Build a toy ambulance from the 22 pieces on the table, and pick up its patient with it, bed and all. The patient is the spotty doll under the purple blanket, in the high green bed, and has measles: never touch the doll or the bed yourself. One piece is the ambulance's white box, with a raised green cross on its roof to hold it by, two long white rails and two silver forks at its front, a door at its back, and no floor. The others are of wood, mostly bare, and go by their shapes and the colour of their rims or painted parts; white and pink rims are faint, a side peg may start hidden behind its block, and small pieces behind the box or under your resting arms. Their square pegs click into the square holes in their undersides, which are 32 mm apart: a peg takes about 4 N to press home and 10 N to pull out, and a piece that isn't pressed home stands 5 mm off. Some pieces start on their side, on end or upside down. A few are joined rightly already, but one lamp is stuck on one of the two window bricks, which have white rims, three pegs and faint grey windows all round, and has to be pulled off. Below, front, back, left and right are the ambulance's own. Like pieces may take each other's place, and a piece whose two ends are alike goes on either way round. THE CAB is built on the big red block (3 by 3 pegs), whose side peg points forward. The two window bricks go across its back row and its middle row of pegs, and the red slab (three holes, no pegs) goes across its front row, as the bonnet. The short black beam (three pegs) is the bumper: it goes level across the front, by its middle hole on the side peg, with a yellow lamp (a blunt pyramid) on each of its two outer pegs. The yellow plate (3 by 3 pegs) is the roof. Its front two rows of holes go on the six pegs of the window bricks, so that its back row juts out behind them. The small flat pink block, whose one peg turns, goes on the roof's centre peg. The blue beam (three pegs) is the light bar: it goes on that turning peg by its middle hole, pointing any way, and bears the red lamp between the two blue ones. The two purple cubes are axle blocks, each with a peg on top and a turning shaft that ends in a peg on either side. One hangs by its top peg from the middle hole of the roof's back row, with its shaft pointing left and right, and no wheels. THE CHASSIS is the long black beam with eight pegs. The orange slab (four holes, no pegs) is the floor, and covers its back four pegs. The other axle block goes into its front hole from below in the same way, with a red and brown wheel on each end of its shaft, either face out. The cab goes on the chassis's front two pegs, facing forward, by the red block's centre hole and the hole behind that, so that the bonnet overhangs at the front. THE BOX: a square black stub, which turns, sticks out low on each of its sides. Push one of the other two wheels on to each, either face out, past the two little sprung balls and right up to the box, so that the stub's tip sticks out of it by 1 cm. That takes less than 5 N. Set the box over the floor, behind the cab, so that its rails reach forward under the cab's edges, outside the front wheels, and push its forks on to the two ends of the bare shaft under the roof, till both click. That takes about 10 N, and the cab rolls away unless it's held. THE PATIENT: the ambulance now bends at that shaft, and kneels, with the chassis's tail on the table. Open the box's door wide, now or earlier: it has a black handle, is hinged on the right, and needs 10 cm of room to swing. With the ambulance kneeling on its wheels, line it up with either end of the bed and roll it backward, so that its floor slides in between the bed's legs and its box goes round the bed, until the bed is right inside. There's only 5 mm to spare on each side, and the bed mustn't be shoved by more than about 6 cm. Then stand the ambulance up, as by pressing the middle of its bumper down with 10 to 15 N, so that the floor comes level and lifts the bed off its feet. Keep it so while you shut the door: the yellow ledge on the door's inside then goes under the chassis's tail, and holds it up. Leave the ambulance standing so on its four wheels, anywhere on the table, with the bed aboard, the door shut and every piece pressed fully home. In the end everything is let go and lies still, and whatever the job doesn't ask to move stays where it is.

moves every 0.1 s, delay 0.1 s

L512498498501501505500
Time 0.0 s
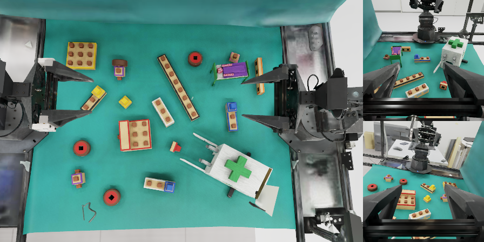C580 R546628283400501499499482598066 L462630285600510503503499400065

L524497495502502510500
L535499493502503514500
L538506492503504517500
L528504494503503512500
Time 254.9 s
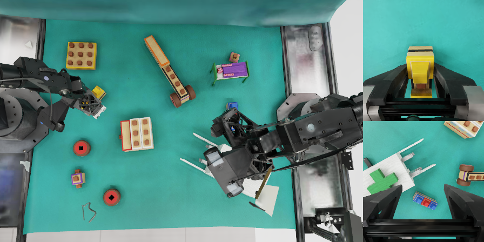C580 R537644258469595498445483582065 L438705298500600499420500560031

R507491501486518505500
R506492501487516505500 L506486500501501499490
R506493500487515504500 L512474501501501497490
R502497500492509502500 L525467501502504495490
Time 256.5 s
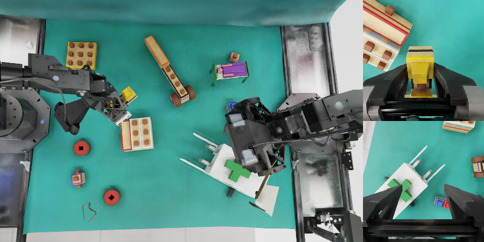C580 R540639259459591487470500595065 L470678290516599501439509578031

L536470480501511493490
L535469480501510493490
L535471476501510493490
L536474473501511494490
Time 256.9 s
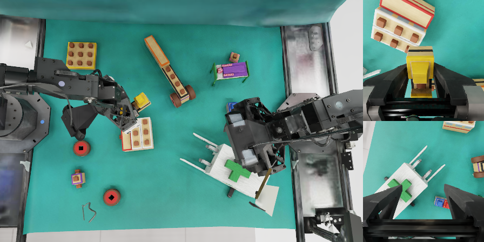C580 R540639259459591487470500595065 L480670284521598500448512585030

L535475472501512495490
L535485471501512497490
L534493469501511499490
L534499467501511501490
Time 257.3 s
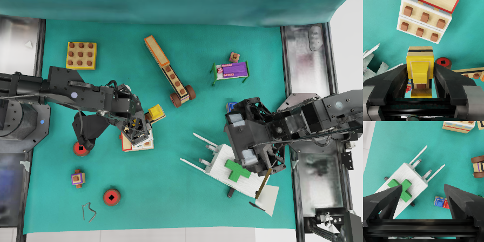C580 R540639259459590487470500595065 L489666276522597498458511590030

L531504466501511502490
L529508466501511502490
L528509466501511502490
L526510464501511502490
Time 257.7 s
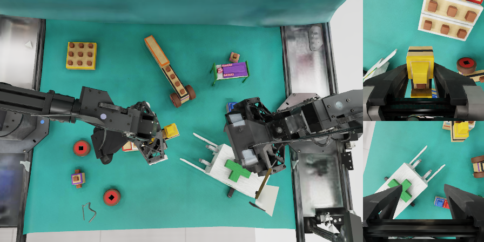C580 R540638259459590487470500595065 L498672264515599497469508595030

L524511464501511502490
L523512464501511502490
L520513464501511501490
L518513463501511501490
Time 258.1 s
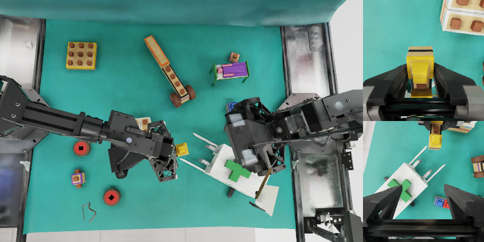C580 R540639259459591487470500595065 L504679255510600497478505598030

L517513463501510501490
L515515464501510501490
L512516464501510501490
L511514466500509501490
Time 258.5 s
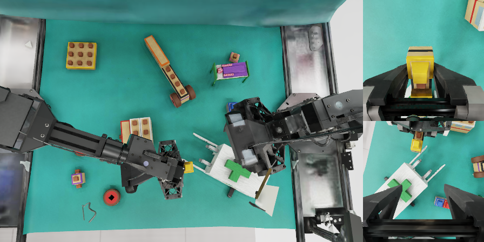C580 R540639259459590487470500595065 L508690242503600499490502599030

L509503477500506499490
L507502483500505498490
L507503487499504497490
L507506487499504498490
